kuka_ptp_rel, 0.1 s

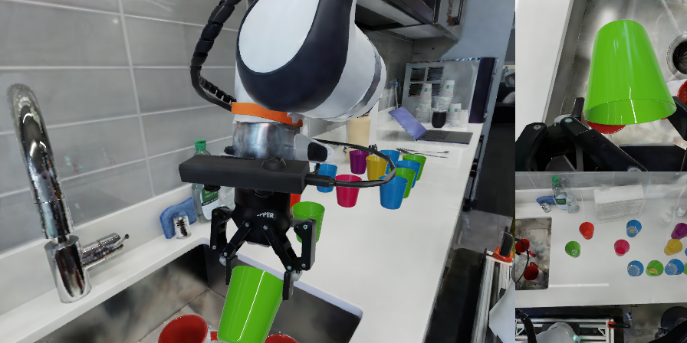R joints 27 -6 7 -157 34 150 75, 315 243 107, -11 25 -96, 95 31 -2, 77. Camera 103 470 375, 63 -71 -31, -75 -66 -4

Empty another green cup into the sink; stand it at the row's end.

PTP_REL {A1 -0.06, A2 -0.01, A3 0.06, A4 0.03, A5 -0.25, A6 0.02, A7 0.27}
GRIP(36.8)
